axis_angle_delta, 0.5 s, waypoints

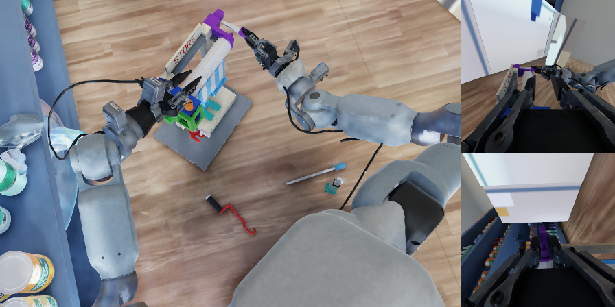R 537 -448 362, 100 -9 0, -1 -2 -100, 14. L 499 -228 475, 3 -97 -22, -98 -8 21, 30. Camera 116 44 1433, 19 -20 -96, -72 -69 0

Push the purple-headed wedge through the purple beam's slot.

right position: 0.2 -0.2 -0.3; rotation: 0.07 -1.00 0.02 0.9; gripper: 0.0
left position: 0.0 0.0 0.0; rotation: 0.40 0.00 0.92 0.1; gripper: 3.0
